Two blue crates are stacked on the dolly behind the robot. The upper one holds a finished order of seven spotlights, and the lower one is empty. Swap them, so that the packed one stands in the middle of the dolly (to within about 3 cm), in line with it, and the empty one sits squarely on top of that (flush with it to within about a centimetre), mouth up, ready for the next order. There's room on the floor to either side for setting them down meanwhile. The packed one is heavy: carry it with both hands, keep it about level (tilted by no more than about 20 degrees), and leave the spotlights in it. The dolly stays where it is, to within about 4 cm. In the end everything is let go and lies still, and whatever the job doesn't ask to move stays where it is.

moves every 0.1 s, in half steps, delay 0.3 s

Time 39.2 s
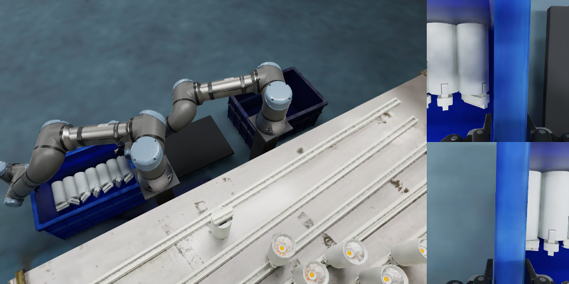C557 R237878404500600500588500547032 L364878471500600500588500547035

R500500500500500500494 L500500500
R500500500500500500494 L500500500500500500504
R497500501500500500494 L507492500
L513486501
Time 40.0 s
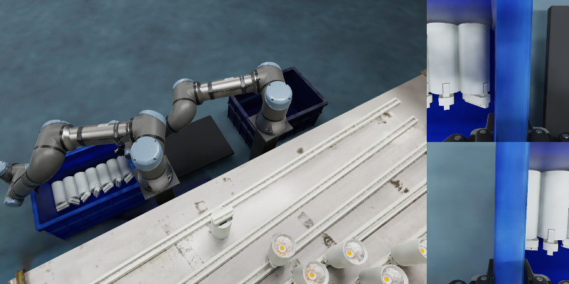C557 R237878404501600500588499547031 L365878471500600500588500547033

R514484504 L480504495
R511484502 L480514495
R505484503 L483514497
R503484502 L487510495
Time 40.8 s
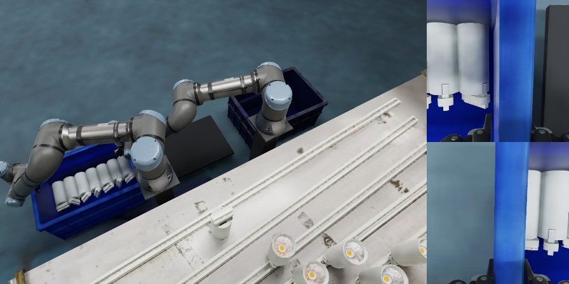C557 R239877403500600500588500547031 L365879471502600500588498547035

R479488497 L489494496
R481486496 L495498497
R484486495 L497498498
R486486496
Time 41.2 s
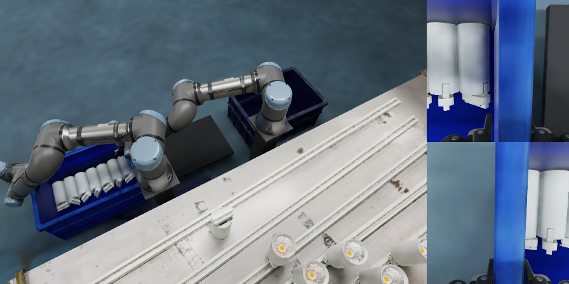C557 R238878404502600500588498547031 L364878471501600500588499547035

R488486497
R488486497
R488488497
R488488497
R488488497
R488486497
R488486497
R488486497
R487488499499500502469 L502498501
R487488499 L503496502
R487486499 L503496502
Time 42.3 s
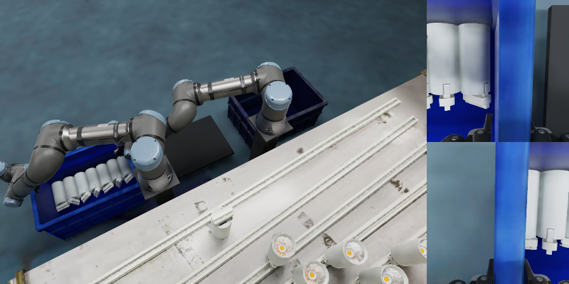C557 R238878403502600500588498547031 L364878471501600500588499547035

R487486499 L503492502
R487486499 L501490503500500500495
R487486499 L501490503500500500495
R488486497 L501490503500500500491
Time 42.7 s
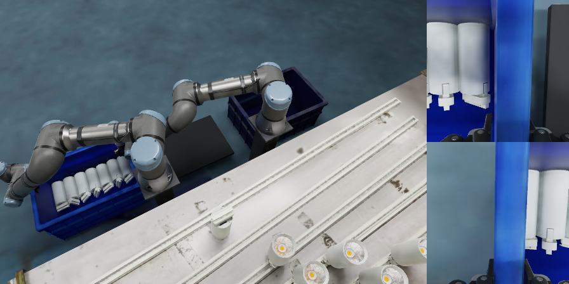C557 R238878403502600500588498547031 L364878471501600500588500547035

R488488497 L501490503500500500491
R488486497 L499490502500500500481
R488484497 L498490503500500500483
R487482499 L496488502500500500470
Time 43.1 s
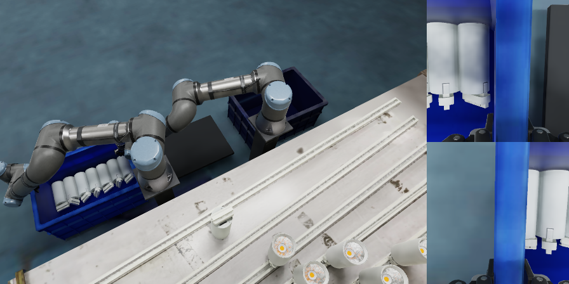C557 R238878403502600500588498547031 L365878471501600500588500547032

R487480499 L495488504500500500470
R487478499 L494486503500500500470
R487476499 L493484505
R485472498 L491480504
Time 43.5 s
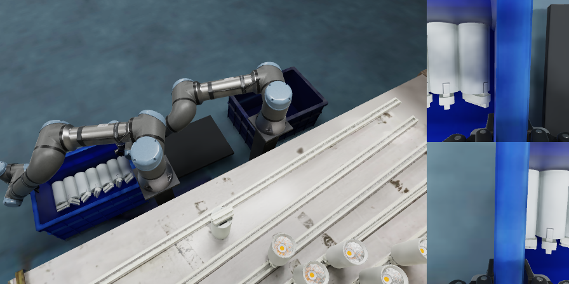C557 R238878403502600500588498547031 L365878471501600500588500547031

R485468498 L491476504
R485462498 L488468505
R482454499 L488460505
R485442498 L491446504
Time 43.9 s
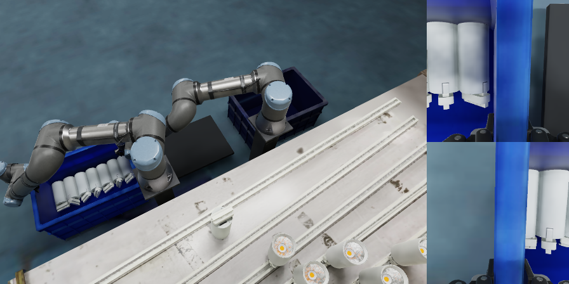C557 R238877403503600500588498547031 L365878471501600500588499547031

R487430499 L491434504
R494404503 L498406508
R500380507 L505384512
R533354526 L538358531
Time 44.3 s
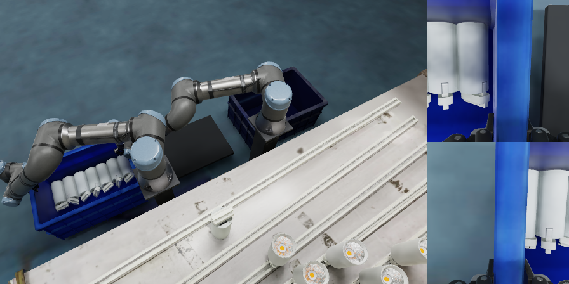C557 R238874403503600500588498547031 L365874471502600500588499547031

R564336546 L569338549
R607348571 L610350573
R641366588 L643366592
R667402603 L670400605
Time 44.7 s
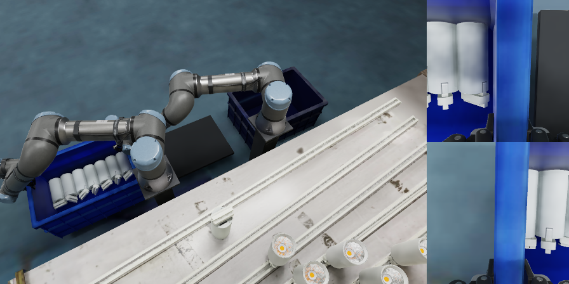C557 R241861405502600500588498547031 L368862472502600500588499548031

R683430610 L686428614
R692454615 L696452617
R697470618 L701468620
R699478619 L702476621
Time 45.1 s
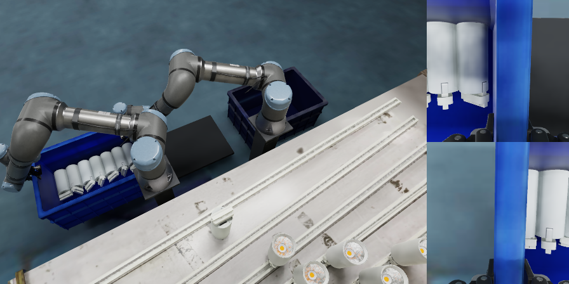C557 R259847416502600500588498547031 L386849483502600499588499547031

R699484619 L702482621
R699486619 L702484621
R699488619 L702486621
R701488620 L702486621
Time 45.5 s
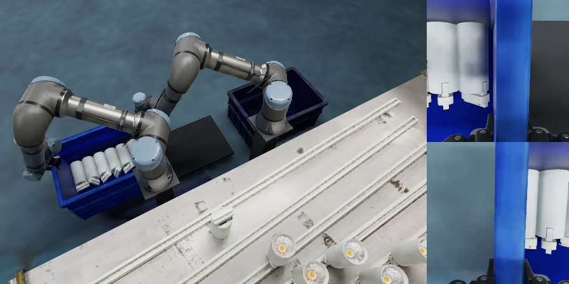C557 R280846428502600500588498547031 L407846496502600499588499547031

R701488620 L704488622
R701490620 L704488622
R701490620 L705488621
R701490620 L705488621
